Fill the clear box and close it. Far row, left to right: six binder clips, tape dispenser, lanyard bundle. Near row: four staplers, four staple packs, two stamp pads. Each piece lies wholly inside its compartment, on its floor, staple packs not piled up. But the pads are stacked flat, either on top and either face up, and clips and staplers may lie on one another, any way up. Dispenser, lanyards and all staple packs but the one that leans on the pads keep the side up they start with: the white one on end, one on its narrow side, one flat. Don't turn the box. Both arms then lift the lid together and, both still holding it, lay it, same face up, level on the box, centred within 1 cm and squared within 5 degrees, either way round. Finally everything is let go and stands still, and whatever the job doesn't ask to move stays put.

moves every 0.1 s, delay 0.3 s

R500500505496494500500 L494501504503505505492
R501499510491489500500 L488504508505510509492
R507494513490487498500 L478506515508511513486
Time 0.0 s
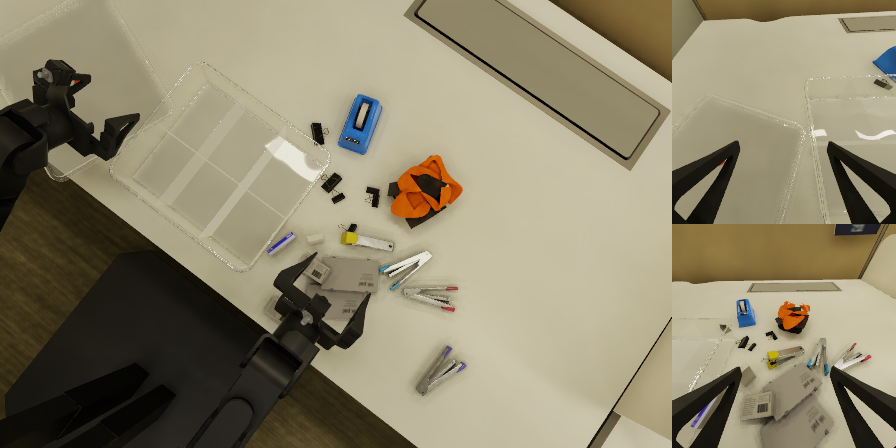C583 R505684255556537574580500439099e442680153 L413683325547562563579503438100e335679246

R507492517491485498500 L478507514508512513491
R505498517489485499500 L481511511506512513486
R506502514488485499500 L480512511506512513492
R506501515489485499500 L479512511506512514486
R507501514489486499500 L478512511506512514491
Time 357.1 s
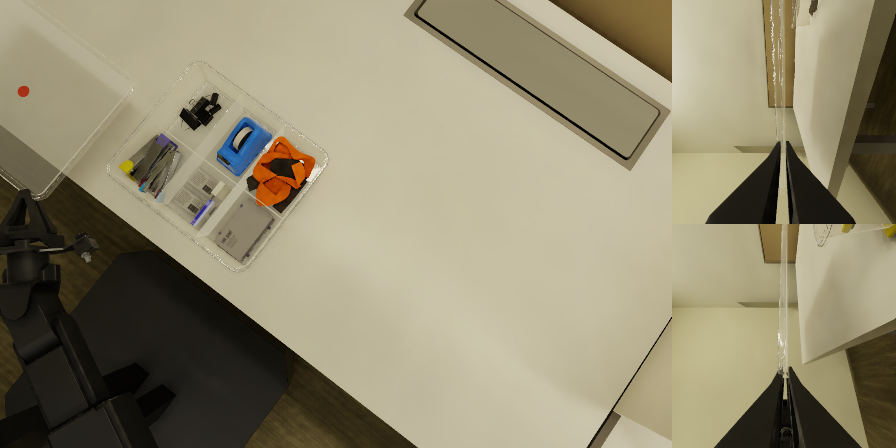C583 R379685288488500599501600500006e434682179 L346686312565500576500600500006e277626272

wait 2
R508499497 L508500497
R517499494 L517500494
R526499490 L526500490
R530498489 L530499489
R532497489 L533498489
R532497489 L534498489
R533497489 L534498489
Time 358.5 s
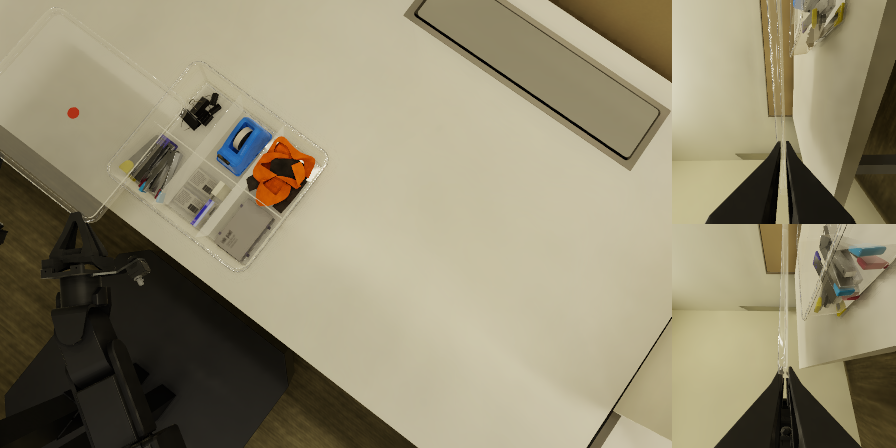C583 R401686278488500599501600500006e450680166 L368686303566501575498600500006e281636268

R534500488 L533499488
R533499488 L534499488
R534499488 L534499488
R534499488 L534499488
R534499488 L534499488
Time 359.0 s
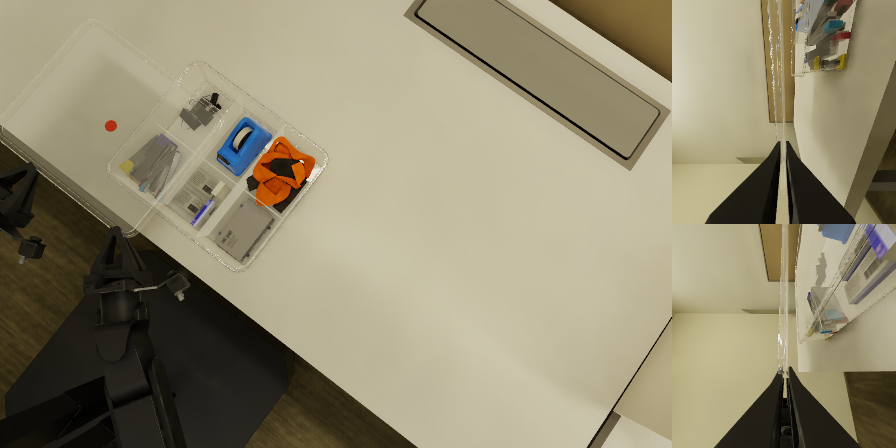C583 R417685273488500599501600500006e460676157 L384686297566500575499600501006e287647264

R534498488e514489482 L535498489
R534498488e513489482 L535498489e524525488
R534500488 L535499488e525524488
R533501488 L532501488
R530501491 L529501491
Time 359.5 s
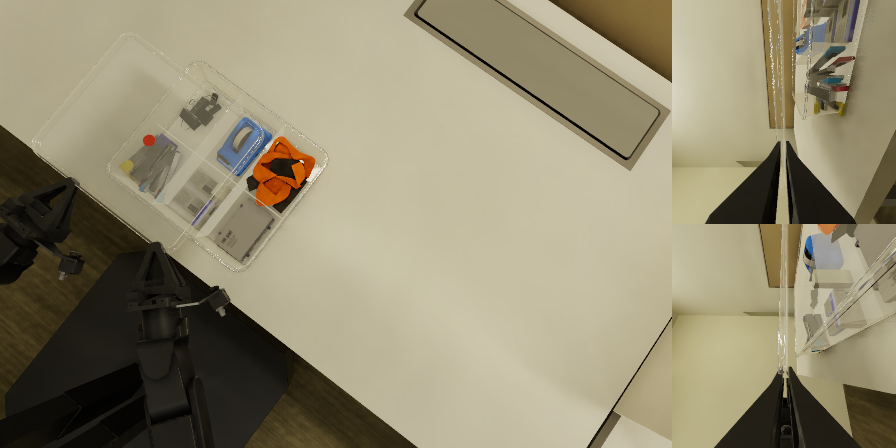C583 R435685266487500599501600501006e470670148 L402685291565500576499600501006e297659260

R522502494 L522502493
R518505495 L518505494
R517507495 L516507495
R516508496 L515508495
R512508497 L511507496
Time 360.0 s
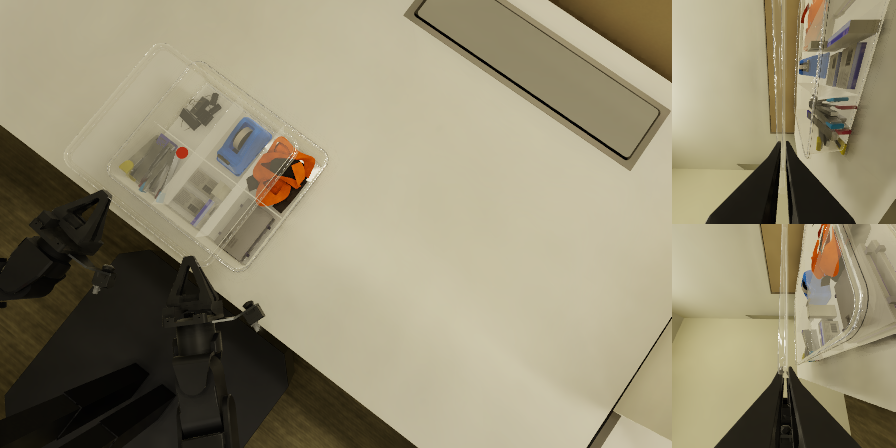C583 R446684261487499599501600502006e475666143 L413684286565498576501600501006e306666256

R511508498 L510507497
R511508498 L510507497
R512508497 L511507497
R511507497e499499496 L511507497
R511507498e499499496 L510507497
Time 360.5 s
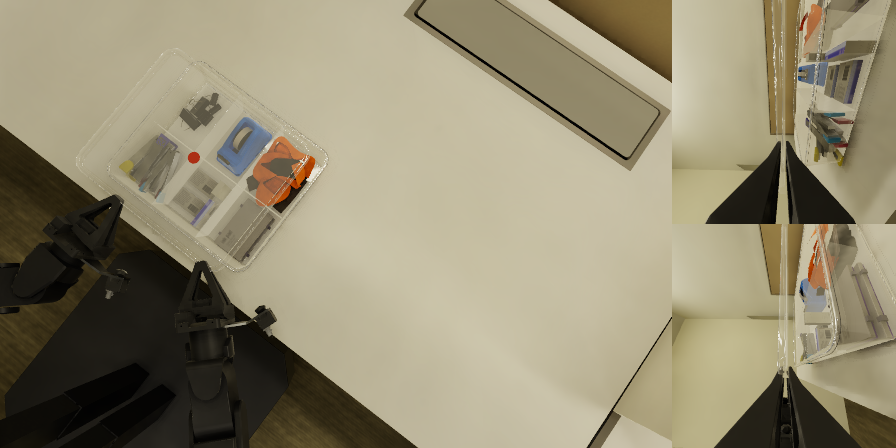C583 R451685259487499599501600502006e477664141 L418685284565498576501600501006e310669255

R510508498 L509507497
R508507499 L505507498
R505506500 L504506499
R505506500 L504505499
R505505500 L504505499
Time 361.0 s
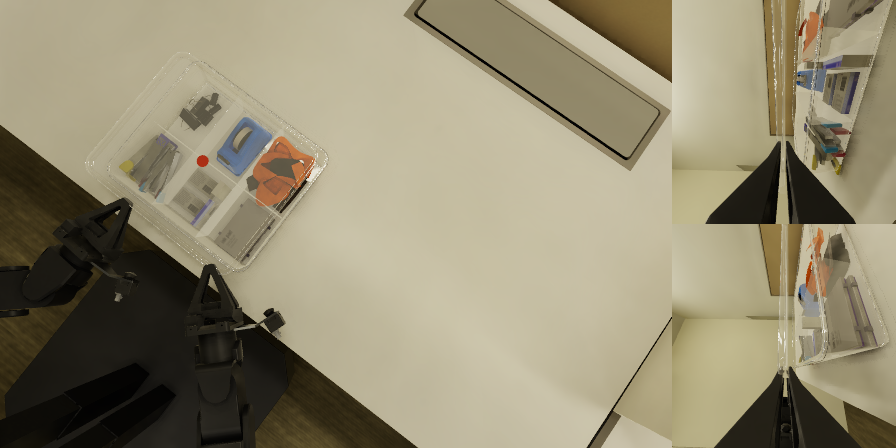C583 R453686258487499599501600501006e477663140 L420686284565498576501600501006e313671254

R505506500 L504505499
R504504500 L503504499
R503503500 L501503499
R502502500 L501502499
R502501501
hold
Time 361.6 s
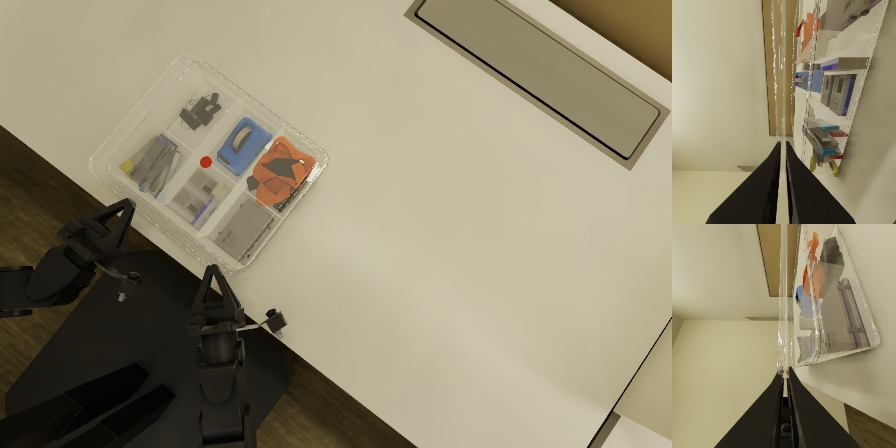C583 R454687258488499599501600501006e477663140 L421687284565499576501600501006e314671254

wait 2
R504502501 L503503499
R507505500499501501495 L506505499499500500495
R506507500 L506507500
R504507500 L504506500
R502504500 L502503501
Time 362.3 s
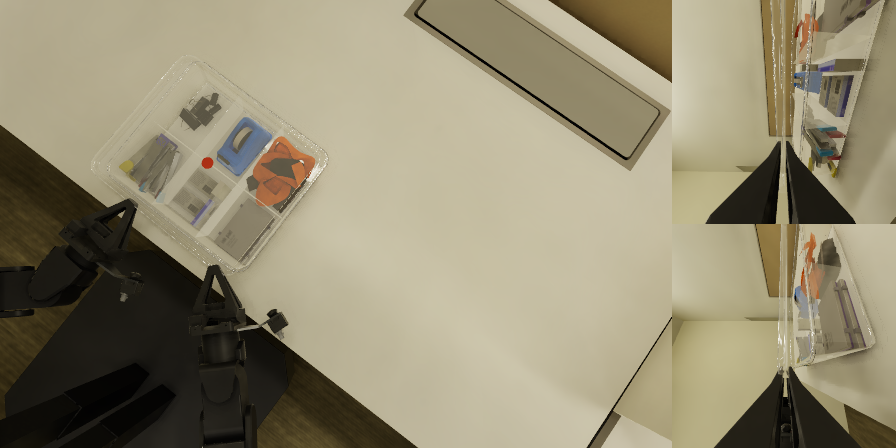C583 R454688258488500599500600500006e477663140 L422688283565499576500600501006e314671254

R500504501 L500504502499500501495
R500506501 L500505502
R499508501 L499507502
R499509502 L499508502
R498506502 L499505502
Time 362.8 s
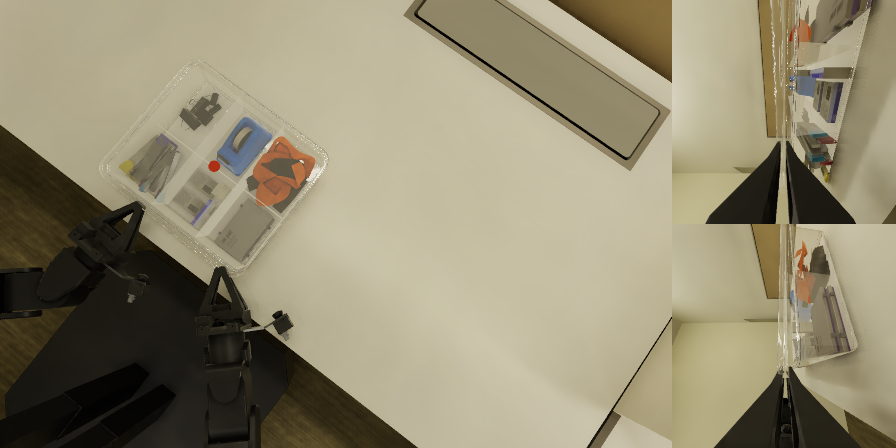C583 R456691258488501599500600499006e477663140 L423691283565500576499600500006e316672253

R498505502 L498504502
R498503501 L498503502
R498503501 L498503502
R498503501 L498503502
R498503502 L498503502
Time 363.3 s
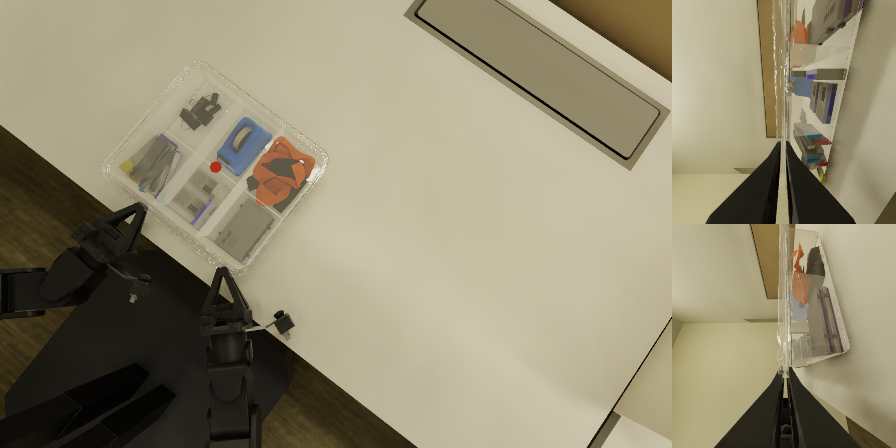C583 R456692258489500599499600500006e477664140 L424692283565500576500600500006e317673253

R499503502 L498503502
R499502501 L498503502
L498503501
L498503501
L499502502
L499501502
L499501501
L499502501
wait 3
R501500500499500500521 L499501500500500500521
R501500500499500500521 L499501500500500500521
R500499500500500500516 L499501500500500500517
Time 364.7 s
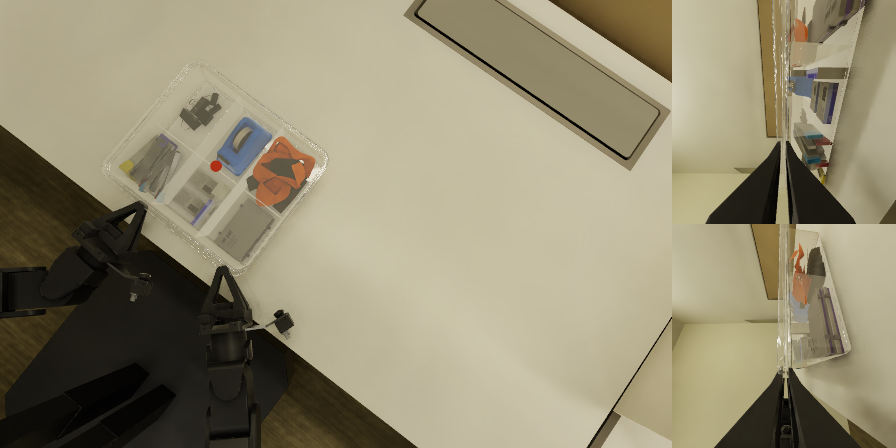C583 R456692258489500599499600500006e476664140 L424692283565500576500600500006e317673254

R500495500 L501494499
R500496500 L501493499
R500497500 L501493499
R500497500 L501495499
R498497497 L499495497
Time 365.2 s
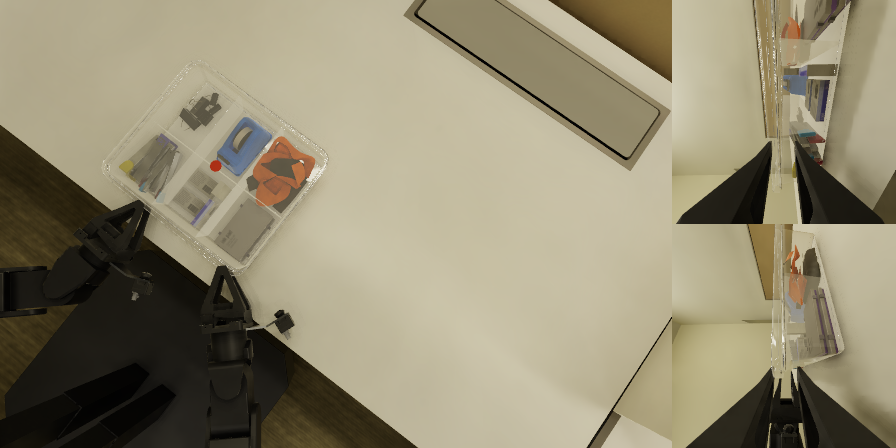C583 R457693258489502599499600498025e476664140 L423694284565501576498600500025e317673253

R496498495 L496495494
R491496490501499500505 L492495489500500500505
R489495486500499500505 L490496487500500500505
R489498486 L493496490
R489500486 L494497493
R489499488 L493497493
R489500487 L492497492
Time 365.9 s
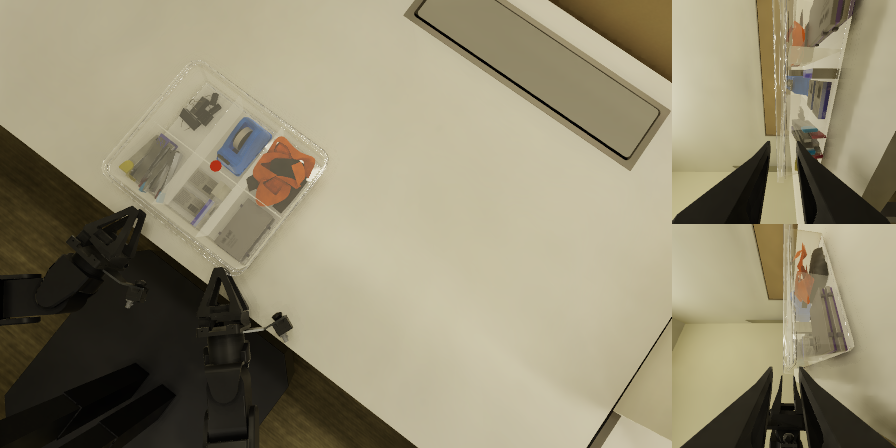C583 R455691256490500599500600500029e476664139 L421692280565502576500600498029e315672251

R489500487 L493498491
R490500488 L493498492
R489499488 L494497492
R490500489 L494498494
R492502491 L496498496
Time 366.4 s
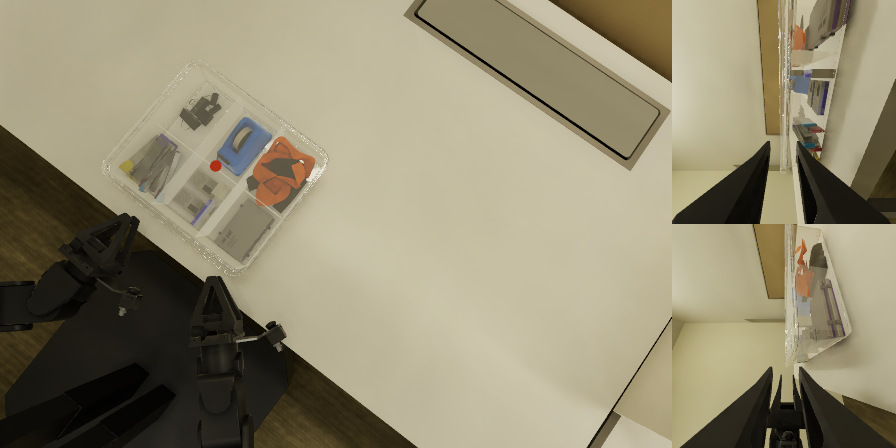C583 R453690253490500599500600500029e476663136 L419691277564501577500600498029e313672250

R494502493 L497499498
R494502493 L497500498
R495502493 L497500498
R494502493 L498500499
R496502495
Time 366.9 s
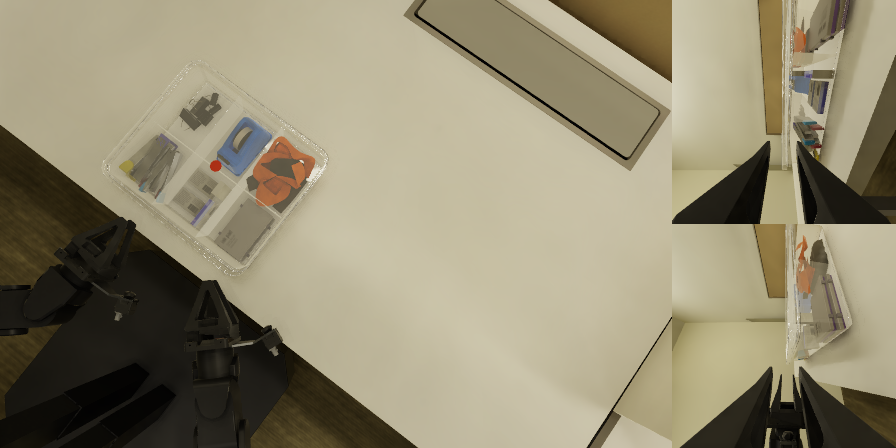C583 R452690252490500599499600500029e475662135 L418691276565501576500600499029e312671249

R497500498
hold
hold
hold
hold
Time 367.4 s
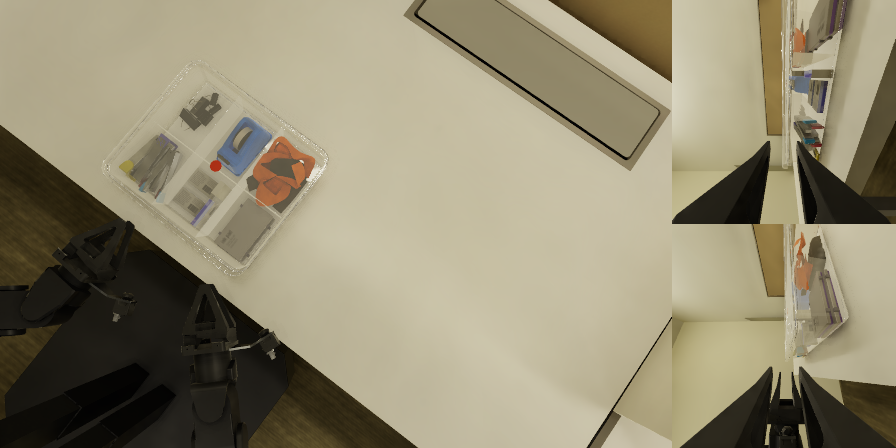C583 R451690251489501599499600499029e475662134 L418691276565501576499600499029e311671249

hold
hold
hold
hold
hold
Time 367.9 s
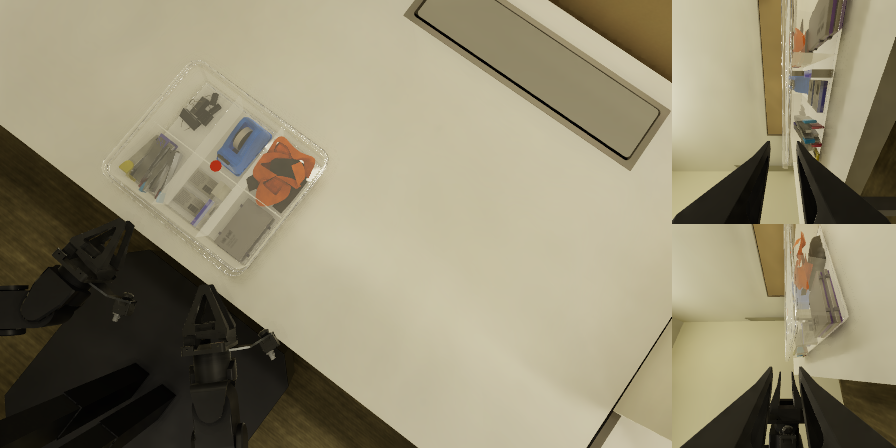C583 R451690251489501599499600499029e475662134 L418691276565501576499600499029e311671249

hold
hold
hold
hold
hold
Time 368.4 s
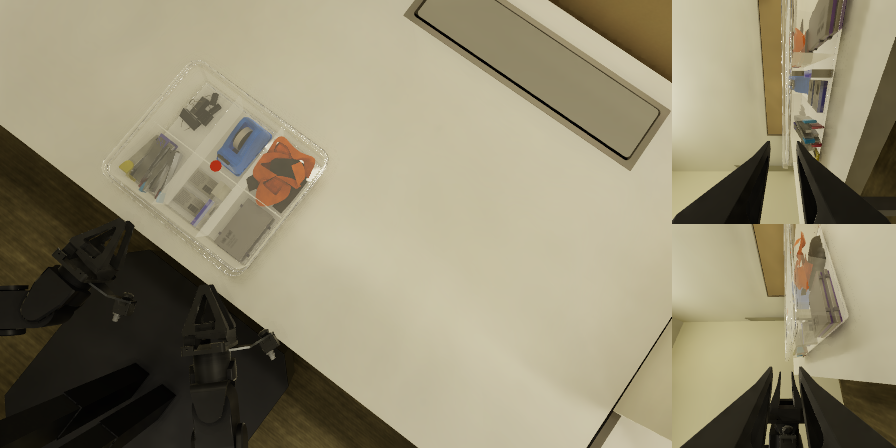C583 R451690251489501599499600499029e475662134 L418691276565501576499600499029e311671249

hold
hold
hold
hold
hold
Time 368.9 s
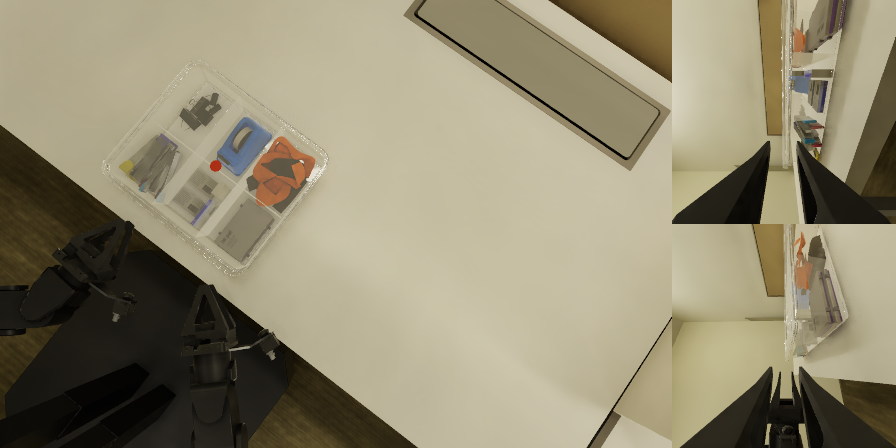C583 R451690251489501599499600499029e475662134 L418691276565501576499600499029e311671249

done
